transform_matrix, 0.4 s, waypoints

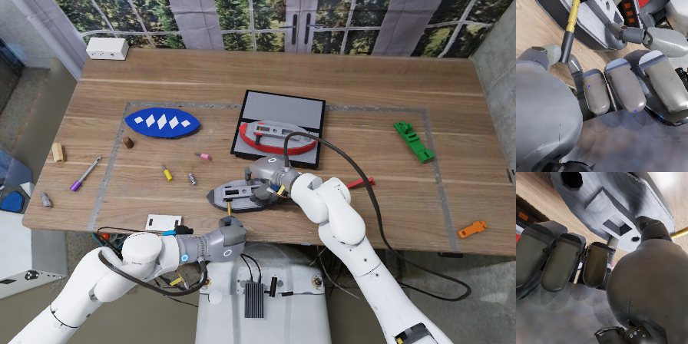R 434 19 61, -15 22 -96, -98 -11 13, 27, tips -66 -145 226, -66 -185 228, -31 -144 132, -12 -150 120, 3 -158 114. L 331 77 47, 76 1 -65, 6 -100 6, 9, tips -61 155 217, -61 172 218, -29 146 128, -12 151 120, 5 160 111. Camera 121 -9 855, 42 1 -91, 0 -100 -2
right matrix: 0.082 -0.985 -0.153 0.434 -0.969 -0.115 0.220 0.019 -0.234 0.130 -0.963 0.061; gripper: 0.027; thumb: -0.066 -0.145 0.226; index: -0.066 -0.185 0.228; middle: -0.031 -0.144 0.132; ring: -0.012 -0.150 0.120; little: 0.003 -0.158 0.114
left matrix: 0.649 0.060 0.759 0.331 0.083 -0.997 0.007 0.077 0.756 0.058 -0.652 0.047; gripper: 0.009; thumb: -0.061 0.155 0.217; index: -0.061 0.172 0.218; middle: -0.029 0.146 0.128; ring: -0.012 0.151 0.120; little: 0.005 0.160 0.111

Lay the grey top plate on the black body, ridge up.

right matrix: 0.083 -0.985 -0.152 0.433 -0.969 -0.115 0.219 0.019 -0.233 0.129 -0.964 0.061; gripper: 0.000; thumb: -0.067 -0.145 0.227; index: -0.066 -0.184 0.228
left matrix: 0.643 0.060 0.764 0.339 0.083 -0.997 0.009 0.078 0.761 0.058 -0.646 0.048; gripper: 0.000; ring: -0.012 0.151 0.121
